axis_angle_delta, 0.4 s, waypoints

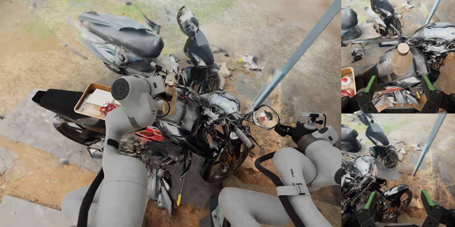R 354 -495 1199, 85 0 -53, 3 -100 4, 91. L 459 87 1245, 60 -30 -74, -47 -88 -2, 91. Camera -120 23 1950, 54 2 -84, 6 -100 2

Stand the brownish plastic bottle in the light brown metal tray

left position: -1.3 -0.9 -0.3; rotation: 0.41 -0.61 -0.68 3.5; gripper: 9.0
